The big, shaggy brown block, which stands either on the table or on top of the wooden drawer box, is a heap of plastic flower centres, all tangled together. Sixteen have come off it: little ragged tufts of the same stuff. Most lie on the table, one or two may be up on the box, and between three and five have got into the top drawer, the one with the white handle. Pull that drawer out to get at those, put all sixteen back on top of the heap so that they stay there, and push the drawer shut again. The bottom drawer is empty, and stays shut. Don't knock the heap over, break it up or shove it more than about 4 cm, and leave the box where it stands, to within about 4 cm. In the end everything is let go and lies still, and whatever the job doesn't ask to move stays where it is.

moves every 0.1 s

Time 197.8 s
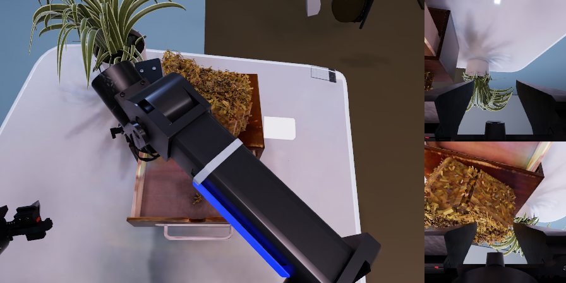C563 R480620318499580560402512482055 L412632278489572569401500485056

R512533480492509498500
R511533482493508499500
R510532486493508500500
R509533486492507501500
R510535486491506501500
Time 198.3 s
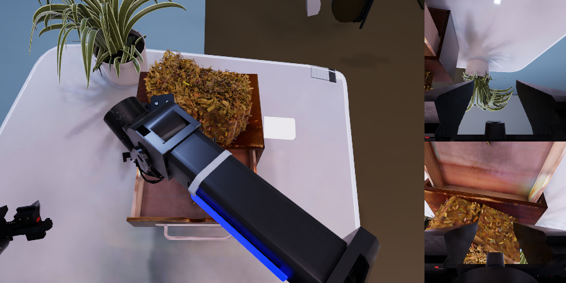C563 R483636310505587549401511490055 L412632278489572569401500485056

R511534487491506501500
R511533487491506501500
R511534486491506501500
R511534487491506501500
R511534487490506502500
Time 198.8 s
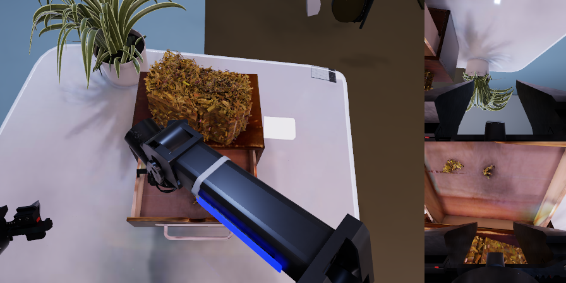C563 R487652303505594534400507496055 L412632278489572569401500485056

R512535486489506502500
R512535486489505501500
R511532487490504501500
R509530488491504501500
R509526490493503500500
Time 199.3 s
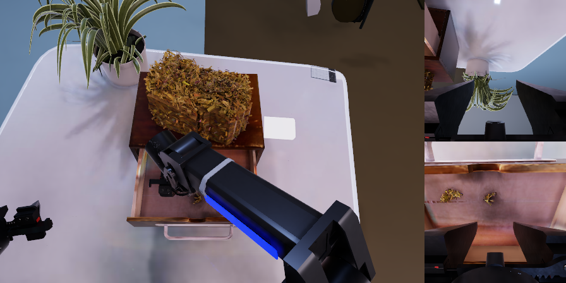C563 R491665297502598520400502502055 L412632278489572569401500485056

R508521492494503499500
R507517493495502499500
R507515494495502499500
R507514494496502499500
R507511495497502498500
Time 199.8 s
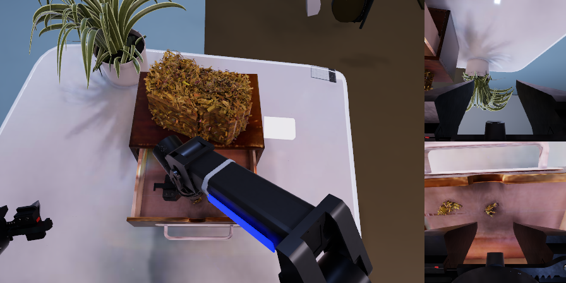C563 R492671295500599514400500504055 L412632278489572569401500485056

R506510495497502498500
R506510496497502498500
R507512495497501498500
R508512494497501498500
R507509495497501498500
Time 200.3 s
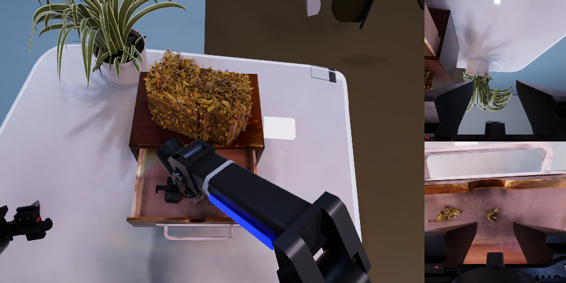C563 R493673293500599512400499505055 L412632278489572569401500485056

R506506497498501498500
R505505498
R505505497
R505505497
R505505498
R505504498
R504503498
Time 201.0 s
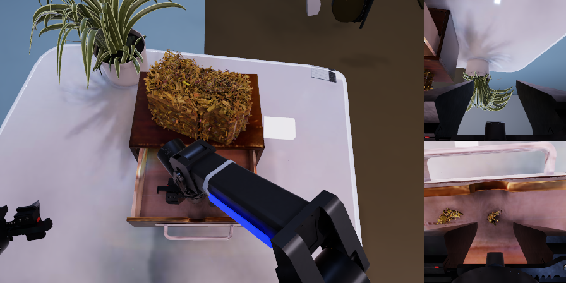C563 R493674293500599510400500505055 L412632278489572569401500485056

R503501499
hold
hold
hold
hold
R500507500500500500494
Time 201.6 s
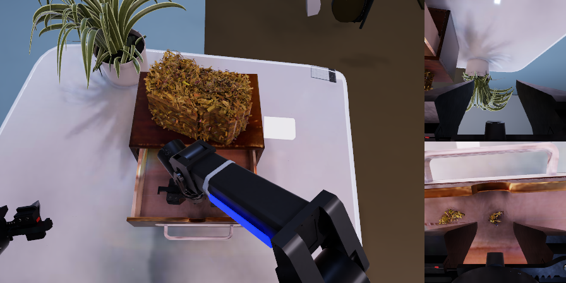C563 R494675293502599510400501505054 L412632278489572569401500485056

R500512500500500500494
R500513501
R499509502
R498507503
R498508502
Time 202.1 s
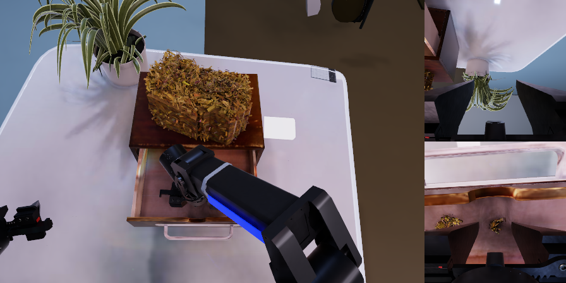C563 R494680292502600510400502506050 L412632278489572569401500485056

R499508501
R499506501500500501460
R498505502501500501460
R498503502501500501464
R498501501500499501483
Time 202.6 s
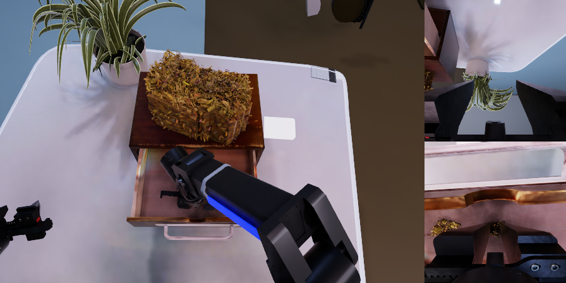C563 R495682292502599510400501506015 L412632278489572569401500485056

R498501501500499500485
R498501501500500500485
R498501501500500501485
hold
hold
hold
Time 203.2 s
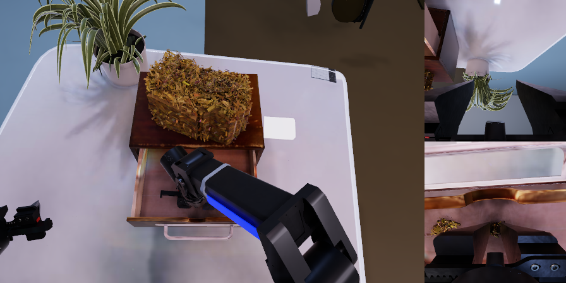C563 R494682293502599510400501506015 L412632278489572569401500485056

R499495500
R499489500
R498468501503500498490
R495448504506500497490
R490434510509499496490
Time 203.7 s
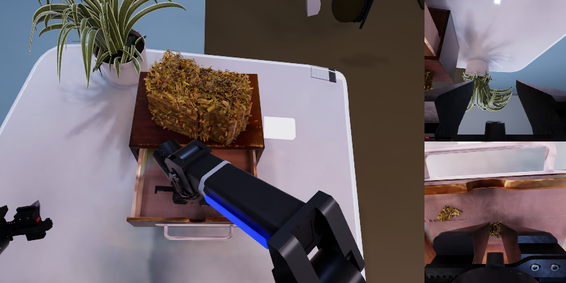C563 R492671295503599515400502505015 L412632278489572569401500485056

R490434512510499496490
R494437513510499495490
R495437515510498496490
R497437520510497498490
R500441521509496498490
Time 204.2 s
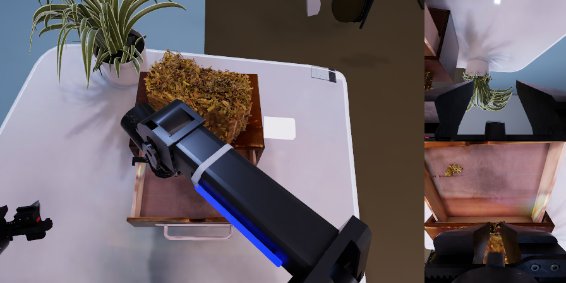C563 R486641304504595532400503503015 L412632278489572569401500485056

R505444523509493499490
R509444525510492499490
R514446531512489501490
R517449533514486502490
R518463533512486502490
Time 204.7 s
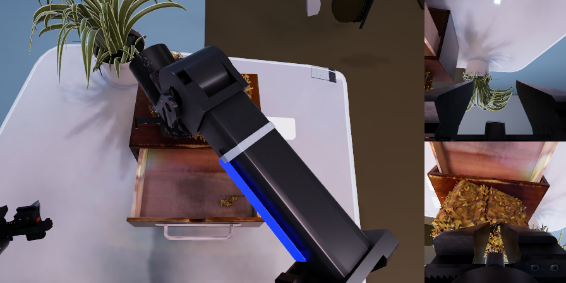C563 R491618319496588548401502488015 L412632278489572569401500485056

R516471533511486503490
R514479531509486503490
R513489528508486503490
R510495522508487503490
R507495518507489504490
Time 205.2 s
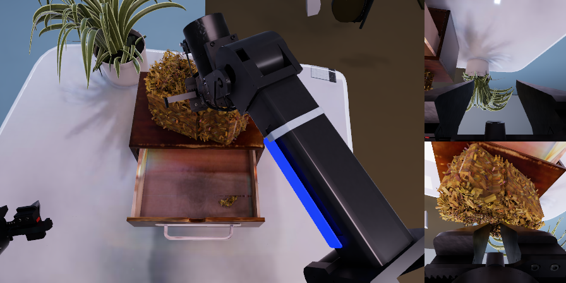C563 R499615333484582556404501471015 L412632278489572569401500485056

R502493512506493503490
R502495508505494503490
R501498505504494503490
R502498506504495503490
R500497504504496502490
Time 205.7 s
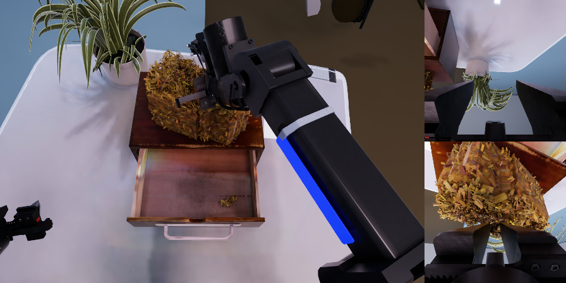C563 R501618336478579558407501463015 L412632278489572569401500485056

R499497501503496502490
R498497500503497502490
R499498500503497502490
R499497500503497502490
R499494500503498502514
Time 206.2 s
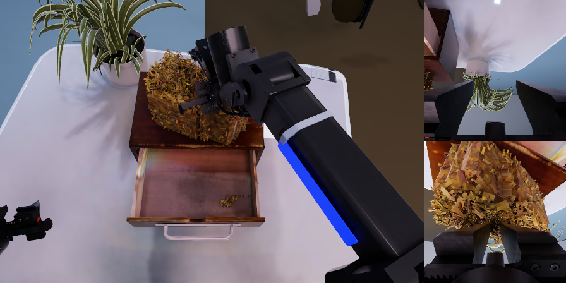C563 R501622337476578558408501460016 L412632278489572569401500485056

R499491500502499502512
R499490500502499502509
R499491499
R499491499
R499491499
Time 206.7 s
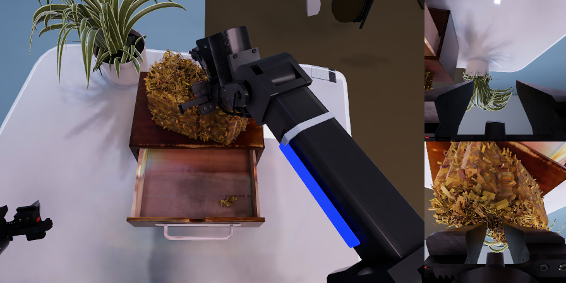C563 R500621337475577559409501460026 L412632278489572569401500485056

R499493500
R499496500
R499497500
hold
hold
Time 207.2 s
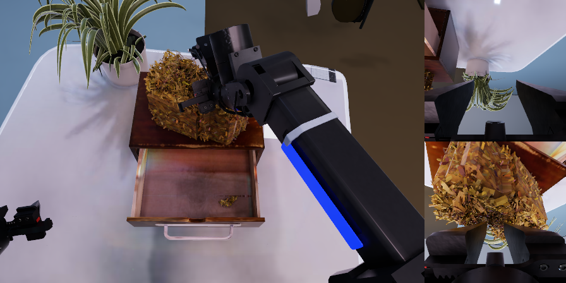C563 R500619337474576559409500459026 L412632278489572569401500485056

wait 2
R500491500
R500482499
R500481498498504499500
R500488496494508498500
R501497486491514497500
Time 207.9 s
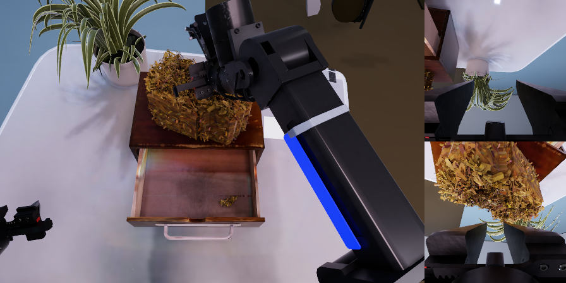C563 R499608336476576561407499464026 L412632278489572569401500485056

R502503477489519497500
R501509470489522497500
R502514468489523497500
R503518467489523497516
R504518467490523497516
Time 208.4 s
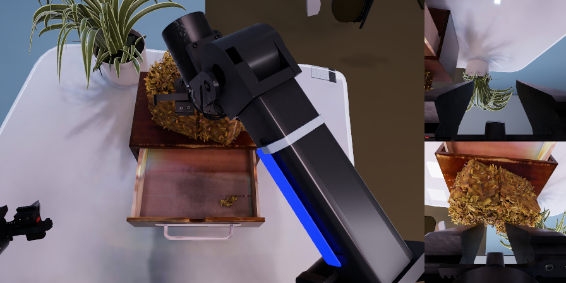C563 R498609322495584554400498494037 L412632278489572569401500485056

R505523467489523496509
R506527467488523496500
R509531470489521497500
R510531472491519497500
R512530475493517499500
